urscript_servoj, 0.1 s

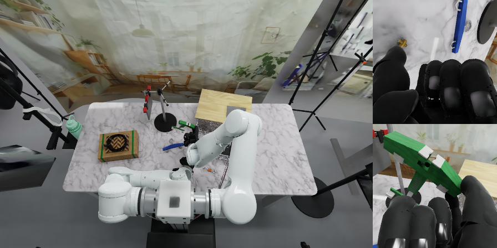R joints 25 -81 -58 -123 -93 -35 50, 461 -79 263, 93 -37 8, -27 -50 83, 15, tips 6 -130 191, 20 -144 183, 11 -119 113, 15 -111 103, 21 -115 96. L joints 57 -69 3 -108 105 20 -70, 307 -18 61, 18 38 -91, 90 -44 0, 35, tips -33 134 202, -24 168 202, -11 118 119, -7 115 105, 2 117 92. Camera -141 -50 1289, 52 2 -85, 2 -100 -1
servoj([0.4446, -1.4096, -1.0082, -2.1540, -1.6287, -0.6183, 0.8812]) # right
rq_move(214) # right
set_thumb([0.006, -0.130, 0.191]) # right
set_index([0.020, -0.144, 0.183]) # right
set_middle([0.011, -0.119, 0.113]) # right
set_ring([0.015, -0.111, 0.103]) # right
set_little([0.021, -0.115, 0.096]) # right
servoj([0.9962, -1.2005, 0.0546, -1.8912, 1.8325, 0.3446, -1.2206]) # left
rq_move(156) # left
set_thumb([-0.033, 0.134, 0.202]) # left
set_index([-0.024, 0.168, 0.202]) # left
set_middle([-0.011, 0.118, 0.119]) # left
set_ring([-0.007, 0.115, 0.105]) # left
set_little([0.002, 0.117, 0.092]) # left

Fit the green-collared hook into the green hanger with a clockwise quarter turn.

servoj([0.4250, -1.4118, -1.0087, -2.1427, -1.6398, -0.6286, 0.8965]) # right
rq_move(255) # right
set_index([0.020, -0.145, 0.184]) # right
servoj([1.0104, -1.2313, 0.0603, -1.8601, 1.8570, 0.3534, -1.2341]) # left
rq_move(159) # left
